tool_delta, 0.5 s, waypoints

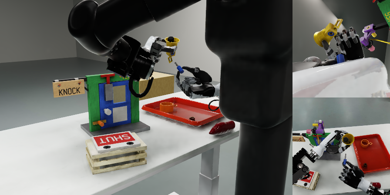R 116 140 910, -68 -66 32, -73 68 -13, 13, tips -29 109 192, -38 155 214, -42 112 160, -63 117 152, -84 123 145. L 92 61 977, 90 -10 42, -43 -31 85, 37, tips 22 115 189, 23 188 198, 32 129 148, 54 134 141, 75 138 136. Camera 391, 0 25 97, 100 0 0

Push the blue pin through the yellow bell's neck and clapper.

R507476531508525520487t500500500 L500500500500500500463t500500500i500500500
